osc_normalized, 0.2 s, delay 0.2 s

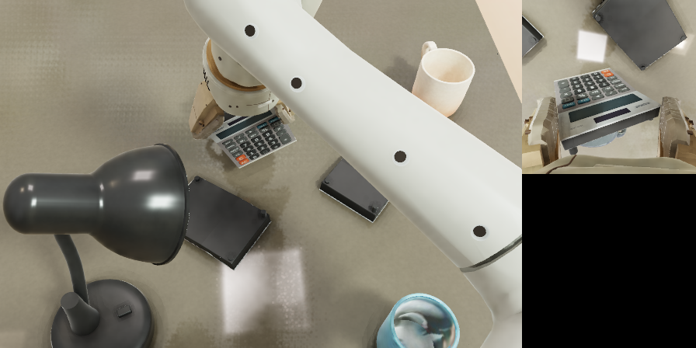R 619 13 160, 26 6 -96, -15 99 2, 107. Camera 159 32 671, 59 -6 -81, -10 -100 0

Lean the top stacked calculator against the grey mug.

[0.049, 0.041, 0.001, 0.124, 0.063, -0.165, 0.20]
